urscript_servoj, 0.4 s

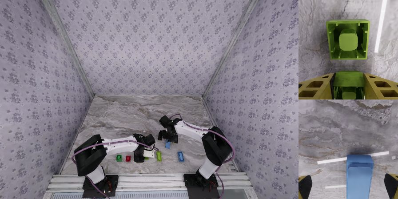R joints 36 98 61 -48 -1 45, 247 -122 35, 6 5 -100, -17 -98 -6, 83. L joints -60 95 54 -48 1 31, 138 74 21, 0 -2 -100, -100 -1 0, 31. Camera -119 37 875, 68 -3 -73, -2 -100 3
servoj([0.6321, 1.7112, 1.0618, -0.8404, -0.0209, 0.7880]) # right
rq_move(26) # right
servoj([-1.0559, 1.6500, 0.9340, -0.8336, 0.0174, 0.5371]) # left
rq_move(170) # left

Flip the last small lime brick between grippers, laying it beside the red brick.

servoj([0.6334, 1.7494, 1.0292, -0.8928, -0.0165, 0.7885]) # right
rq_move(25) # right
servoj([-1.0620, 1.6596, 0.9122, -0.8584, 0.0137, 0.5204]) # left
rq_move(201) # left
